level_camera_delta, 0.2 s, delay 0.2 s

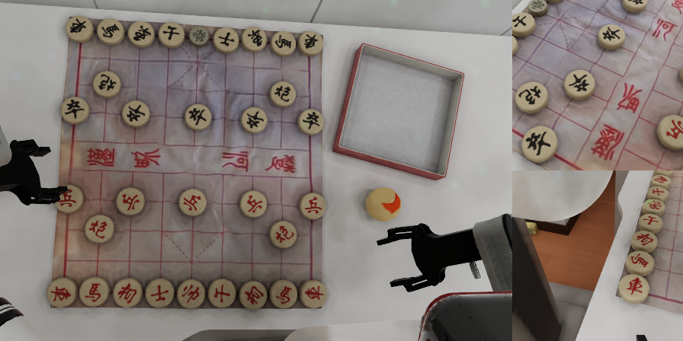R 303 768 -5, -63 76 -19, -28 0 96, 59. L -223 777 127, 38 91 19, 44 0 -90, 59. Camera 870, 11 98 17, 99 -11 0

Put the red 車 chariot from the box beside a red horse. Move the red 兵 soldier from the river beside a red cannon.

R506498502501501499501 L495500500500500500501
